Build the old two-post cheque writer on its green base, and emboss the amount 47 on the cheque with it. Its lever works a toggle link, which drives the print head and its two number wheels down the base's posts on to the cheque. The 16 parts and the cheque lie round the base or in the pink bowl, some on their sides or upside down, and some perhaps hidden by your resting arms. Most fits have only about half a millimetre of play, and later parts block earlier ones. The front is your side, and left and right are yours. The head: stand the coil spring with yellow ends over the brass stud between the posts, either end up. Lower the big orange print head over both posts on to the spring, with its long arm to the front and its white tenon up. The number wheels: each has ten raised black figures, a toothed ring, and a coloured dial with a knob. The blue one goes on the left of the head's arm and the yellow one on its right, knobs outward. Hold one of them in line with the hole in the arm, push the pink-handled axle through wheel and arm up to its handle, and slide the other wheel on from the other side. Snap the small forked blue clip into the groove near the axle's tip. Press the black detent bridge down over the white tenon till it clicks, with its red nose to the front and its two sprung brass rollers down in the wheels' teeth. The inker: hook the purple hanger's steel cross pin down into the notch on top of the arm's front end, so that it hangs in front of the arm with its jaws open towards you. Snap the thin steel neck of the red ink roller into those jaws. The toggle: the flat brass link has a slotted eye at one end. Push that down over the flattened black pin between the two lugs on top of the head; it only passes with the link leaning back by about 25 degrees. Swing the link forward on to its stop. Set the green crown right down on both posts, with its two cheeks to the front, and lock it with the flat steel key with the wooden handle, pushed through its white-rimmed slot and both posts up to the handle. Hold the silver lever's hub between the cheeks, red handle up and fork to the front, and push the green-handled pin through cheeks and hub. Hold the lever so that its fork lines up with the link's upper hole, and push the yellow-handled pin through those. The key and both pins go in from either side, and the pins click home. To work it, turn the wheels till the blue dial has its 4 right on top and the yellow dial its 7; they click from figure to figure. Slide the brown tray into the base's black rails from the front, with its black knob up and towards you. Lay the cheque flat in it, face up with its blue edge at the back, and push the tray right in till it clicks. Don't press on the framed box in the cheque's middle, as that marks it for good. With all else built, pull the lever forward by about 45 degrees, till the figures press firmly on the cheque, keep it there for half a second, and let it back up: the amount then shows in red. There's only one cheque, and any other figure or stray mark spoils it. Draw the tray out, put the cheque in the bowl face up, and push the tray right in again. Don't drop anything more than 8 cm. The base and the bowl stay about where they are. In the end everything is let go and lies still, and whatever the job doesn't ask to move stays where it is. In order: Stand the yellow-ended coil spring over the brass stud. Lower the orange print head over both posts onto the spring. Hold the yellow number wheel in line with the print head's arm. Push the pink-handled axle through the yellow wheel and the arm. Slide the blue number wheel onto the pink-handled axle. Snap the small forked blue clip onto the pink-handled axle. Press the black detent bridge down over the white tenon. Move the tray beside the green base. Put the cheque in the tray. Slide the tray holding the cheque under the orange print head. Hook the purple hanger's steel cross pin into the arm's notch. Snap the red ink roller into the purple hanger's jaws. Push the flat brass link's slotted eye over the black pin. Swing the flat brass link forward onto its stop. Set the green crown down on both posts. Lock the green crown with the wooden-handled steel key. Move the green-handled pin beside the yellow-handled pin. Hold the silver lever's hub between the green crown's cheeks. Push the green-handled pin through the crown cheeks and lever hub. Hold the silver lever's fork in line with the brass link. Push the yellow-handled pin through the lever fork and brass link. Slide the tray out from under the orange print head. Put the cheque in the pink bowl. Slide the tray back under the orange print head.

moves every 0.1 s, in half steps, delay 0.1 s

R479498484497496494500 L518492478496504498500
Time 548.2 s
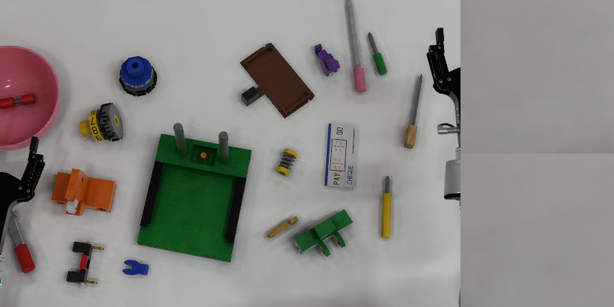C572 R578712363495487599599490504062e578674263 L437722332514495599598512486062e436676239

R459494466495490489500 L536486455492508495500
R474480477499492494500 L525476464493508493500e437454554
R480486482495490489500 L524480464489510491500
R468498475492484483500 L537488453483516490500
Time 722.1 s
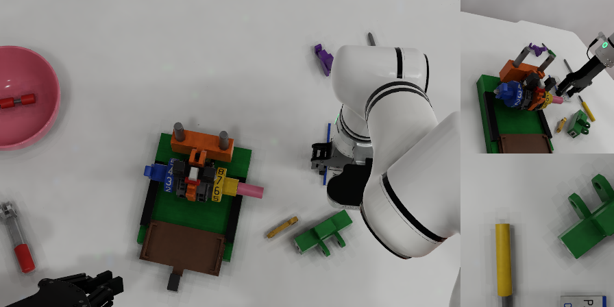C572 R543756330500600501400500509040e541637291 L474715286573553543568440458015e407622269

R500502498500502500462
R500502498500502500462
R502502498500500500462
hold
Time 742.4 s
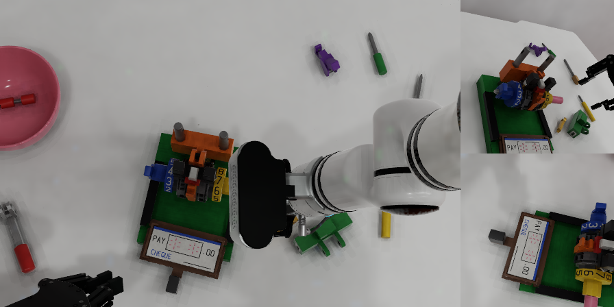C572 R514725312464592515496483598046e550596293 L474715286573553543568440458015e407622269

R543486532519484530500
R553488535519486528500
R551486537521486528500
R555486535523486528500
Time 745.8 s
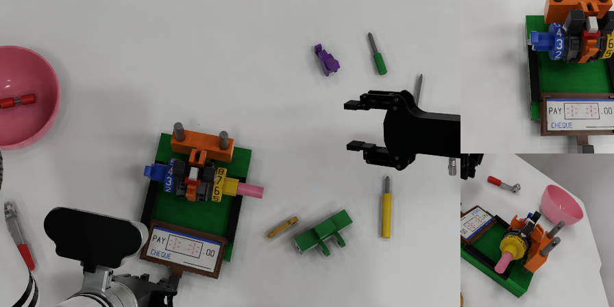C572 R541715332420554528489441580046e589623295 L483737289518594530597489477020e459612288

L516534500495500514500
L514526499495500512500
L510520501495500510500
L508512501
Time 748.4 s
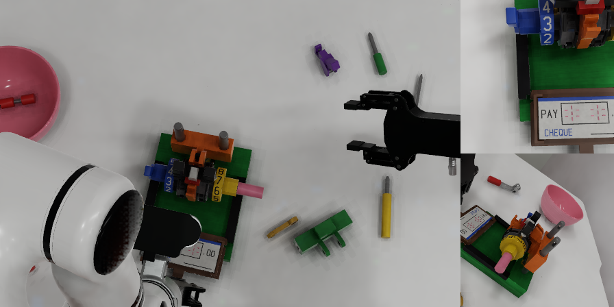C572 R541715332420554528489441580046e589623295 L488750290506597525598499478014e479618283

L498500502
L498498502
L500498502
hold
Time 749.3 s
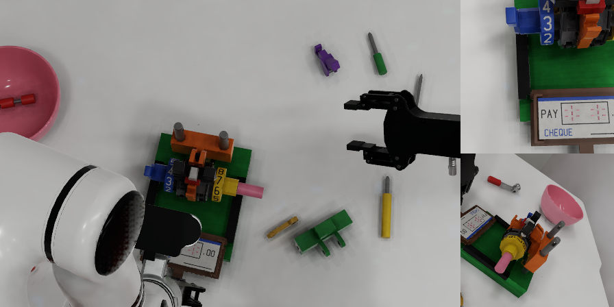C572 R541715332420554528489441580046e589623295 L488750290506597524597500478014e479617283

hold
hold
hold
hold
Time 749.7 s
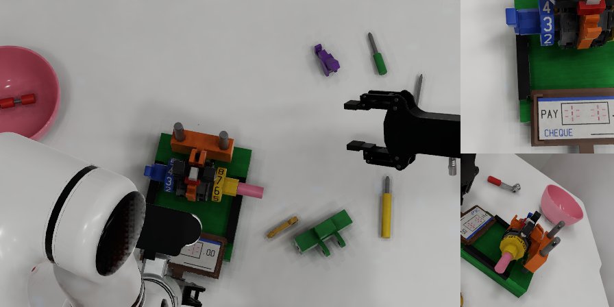C572 R541715332420554528489441580046e589623295 L487750290506597525597500478014e480617283

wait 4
L501500506
L503500512
L503500514
L500500500
L500500500500500500500
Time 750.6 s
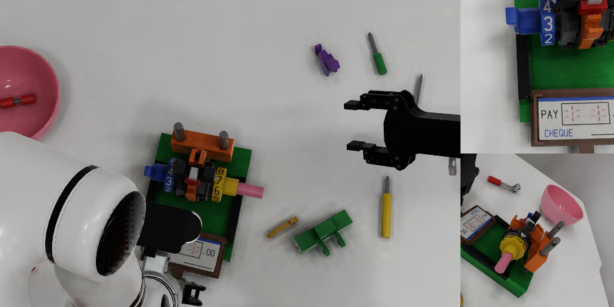C572 R541715332420554528489441580046e589623295 L488750290506597524598499478014e480617283

hold
hold
hold
hold
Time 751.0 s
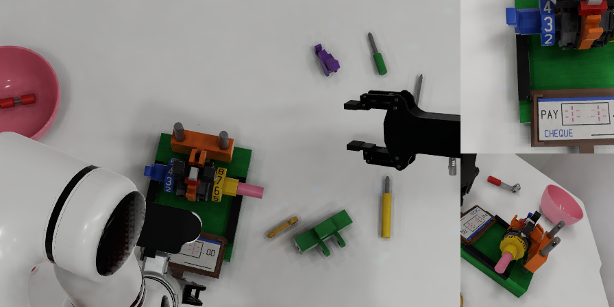C572 R541715332420554528489441580046e589623295 L488750290506597524598499478014e480617283

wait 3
L501500508
L503500514
L502500516
L504498520
L504498524
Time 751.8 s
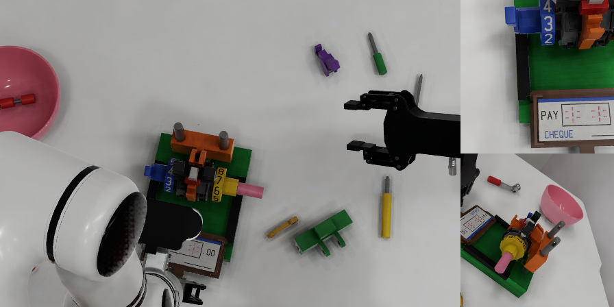C572 R541715332420554528489441580046e589623295 L488751290506597522598499478014e480617283

L504496526
L504496524
L505496529
L505496529
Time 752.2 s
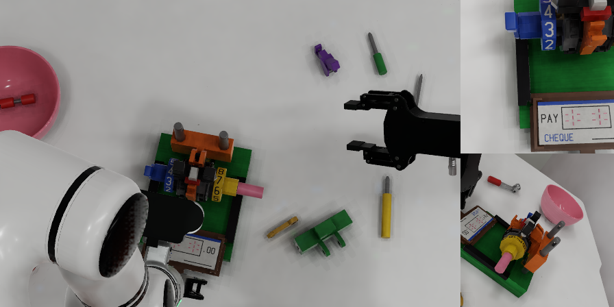C572 R541715332420554528489441580046e589623295 L488751292506598521598499478014e480616283

L505496531
L507496537506500499500
L507494537506500499500
L504496518
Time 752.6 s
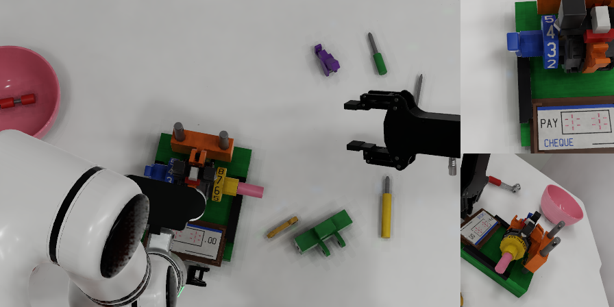C572 R541715332420554528489441580046e589623295 L489750297506597523598499479014e480616282

L503498514
L503498514
L504498516
L504498518
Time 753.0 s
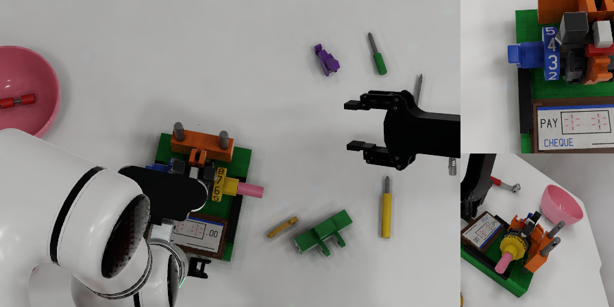C572 R541715332420554528489441580046e589623295 L489750299506597523598499479014e480616282

L502498516
L504498518
L504498520
L504498518
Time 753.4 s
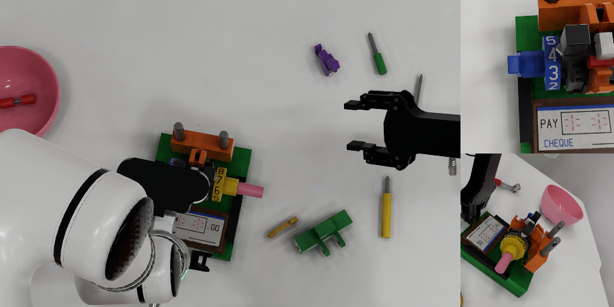C572 R541715332420554528489441580046e589623295 L490751301506597522598499479014e481616282

L502498518
L502498520
L502496518
L502496518
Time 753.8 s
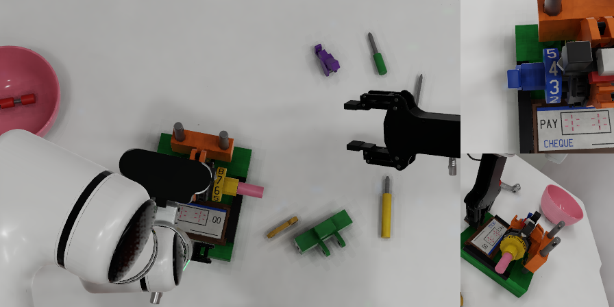C572 R541715332420554528489441580046e589623295 L490751303506597523598499478014e482616282

L504498520
L502498520
L502498516
L501498514
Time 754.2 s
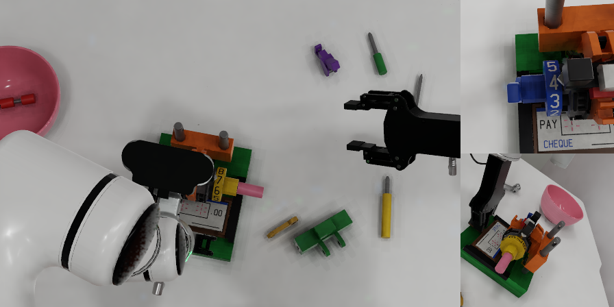C572 R541715332420554528489441580046e589623295 L491751306506597523598499478014e482616282

L501498514
L501498514
L501498514
L501498514
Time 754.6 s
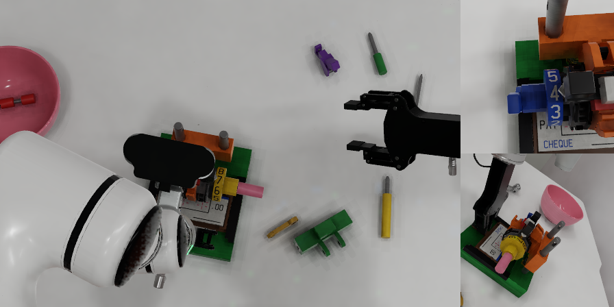C572 R541715332420554528489441580046e589623295 L491751308506597523598499478014e482616281

L501498514
L501498514
L501498514
L501498512
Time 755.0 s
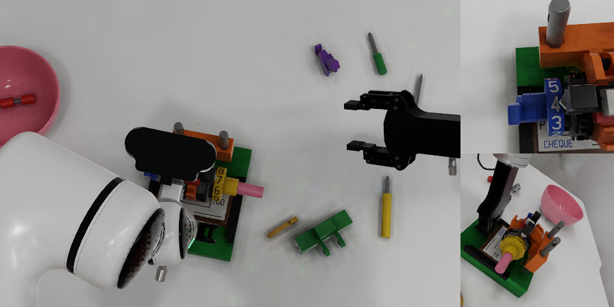C572 R541715332420554528489441580046e589623295 L492751310506597523598499478014e483617281

L501498510
L499498506
L500498504
L500498504
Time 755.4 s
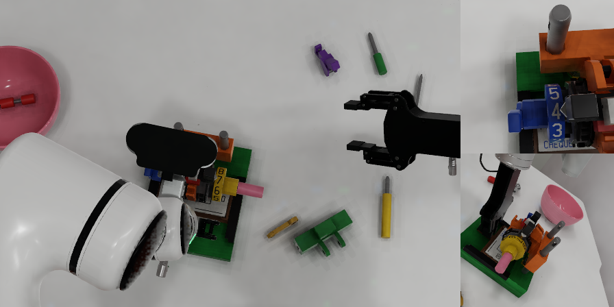C572 R541715332420554528489441580046e589623295 L492750311506597523598499478014e483617281

L500498504
L500498504
L500498504
L500498504
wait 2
L499498506
L501498508
L501498508
L499498506
L499498506
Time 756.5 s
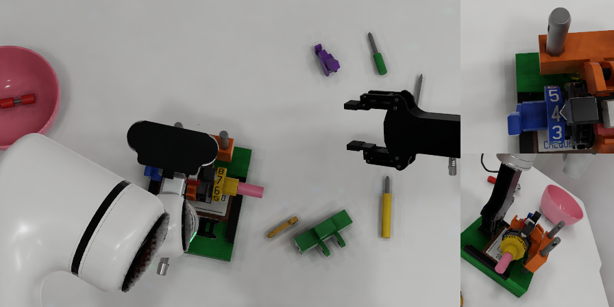C572 R541715332420554528489441580046e589623295 L492750311506597523598499478014e484617281

L499498506
L500498504
L500498504
L499498506
L499498506
L500498504
L500498504
L500498504
L500498504
L499498506
L501498508
L501498510
L501498510
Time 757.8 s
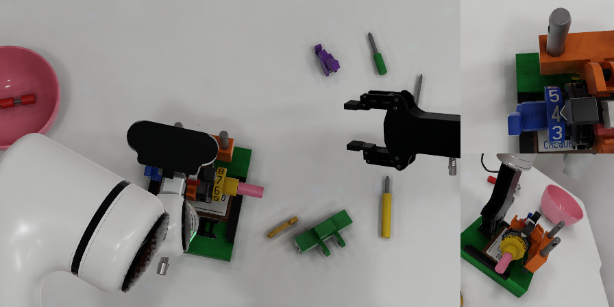C572 R541715332420554528489441580046e589623295 L492750311506597522598499478014e484617281

L501498510
L501498508
L501498508
L501498508
L501500508
L501498508
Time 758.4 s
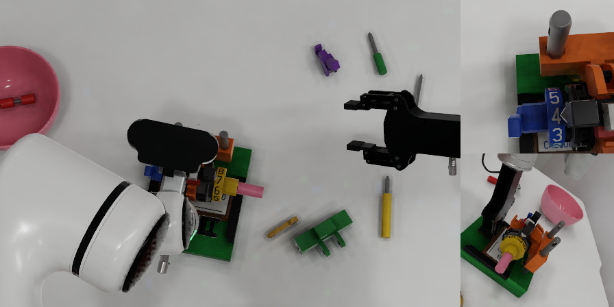C572 R541715332420554528489441580046e589623295 L492750311506597522598499478014e484617281

L499498506
L500500500500500500490
L500500498
L500500498500500500514
